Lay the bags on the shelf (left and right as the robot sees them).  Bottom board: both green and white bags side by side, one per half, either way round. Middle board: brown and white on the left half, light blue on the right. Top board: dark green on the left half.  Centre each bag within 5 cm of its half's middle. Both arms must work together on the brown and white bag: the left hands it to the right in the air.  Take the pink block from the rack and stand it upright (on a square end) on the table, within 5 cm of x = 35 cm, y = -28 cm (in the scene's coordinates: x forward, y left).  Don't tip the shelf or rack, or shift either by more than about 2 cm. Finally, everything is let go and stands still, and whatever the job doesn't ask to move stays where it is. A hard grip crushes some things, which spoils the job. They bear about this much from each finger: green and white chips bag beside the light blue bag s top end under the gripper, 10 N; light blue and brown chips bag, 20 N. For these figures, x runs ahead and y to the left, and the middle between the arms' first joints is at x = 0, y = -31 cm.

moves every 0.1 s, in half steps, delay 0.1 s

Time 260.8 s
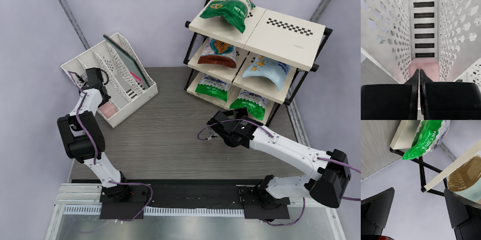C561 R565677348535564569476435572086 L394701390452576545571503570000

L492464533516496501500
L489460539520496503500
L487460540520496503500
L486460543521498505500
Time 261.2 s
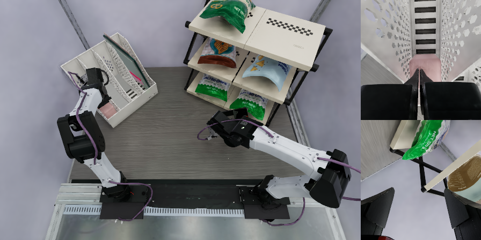C561 R565677348535564569476435572086 L394702389454577543571504570000

L486460543521498505500
L486460543521498505500
L486460543521498505500
L486460543521498505500
L486460543521498505500
L486460543521498505500
L487462540520498503500
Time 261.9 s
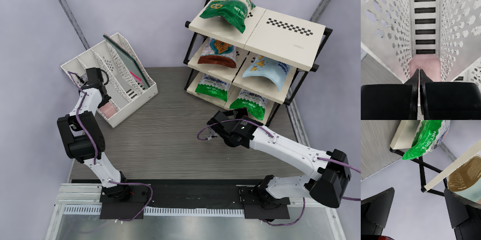C561 R565677348535564569476435572086 L394701389453577544571503570000

L490472532515498503500
L493486522511498503500
L496496513505500502500
L495498512
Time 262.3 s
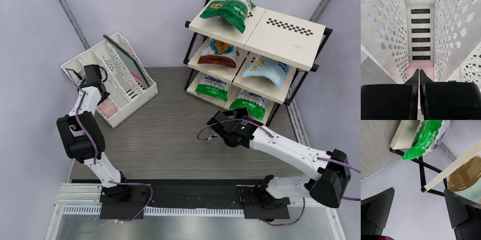C561 R565677348535564569476435572086 L393697393452574548571500571000

L494498510
L496498509
L497498511
L497498511
L497498511
L496498509
L496498509
L496498509
L496498509
L505498502
L516496492
L528498476
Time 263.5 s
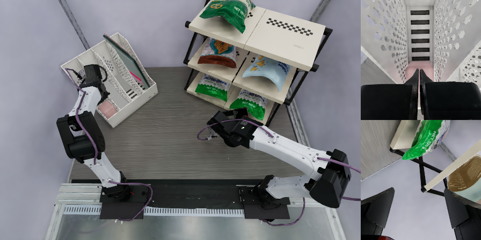C561 R565677348535564569476435572086 L393697393452573549571499571000

L536500461
L541500449
L539494449
L533502451503494505500
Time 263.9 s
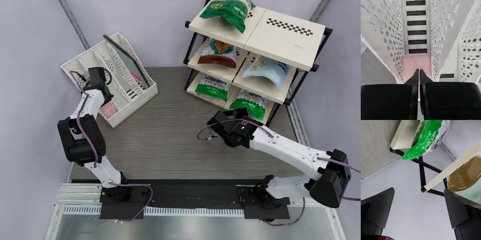C561 R565677348535564569476435572086 L400697389455574550572498569000

L526510455502494504500
L515512463500494504500
L507514470500492504500
L502514474503492505500
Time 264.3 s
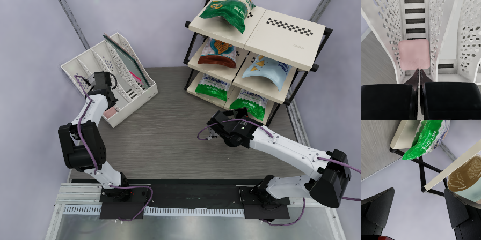C561 R565677348535564569476435572086 L404699385455574550572498569000

L503516476503494505500
L502510477503496505500
L498508483503496505500
L497508486503496505500
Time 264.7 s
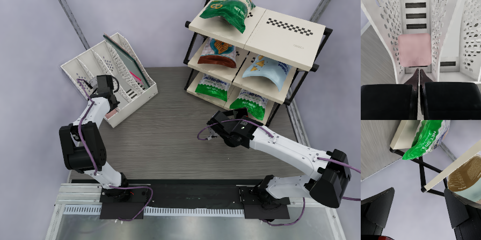C561 R565677348535564569476435572086 L406701383454574550572498570000

L497510486501496506500
L496512484500496504500
L496512484500496504500
L494512485500496504500
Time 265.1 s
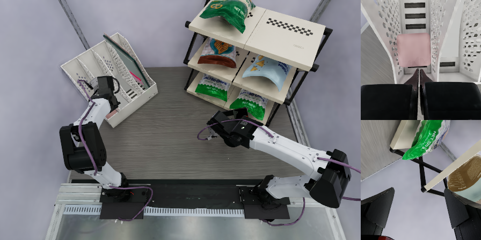C561 R565677348535564569476435572086 L406702384454573550572497570000

L494510483498496505500
L494506485498496505500
L494506483498496505500
L494506483498496505500
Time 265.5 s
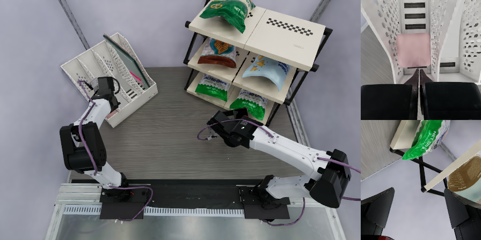C561 R565677348535564569476435572086 L406703384454573551572497570000

L495506482497496504500
L495508482497496504500
L495508482497496504500
L495508482497496504500
L495508482497496504500
L495508482497496504500
L494504485497496504500
L495498489
L497494495
